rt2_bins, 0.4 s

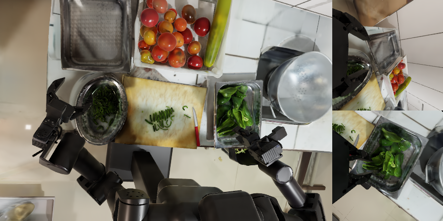R 231 -302 236, 6 -3 -100, -79 -61 -3, 42. L 370 443 272, 75 -32 -59, -38 -92 2, 103. Camera 385 339 1195, -8 -26 -96, 14 -96 25

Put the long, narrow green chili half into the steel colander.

0 122 129 127 133 140 122 151 128 128 128 128 128 128 0
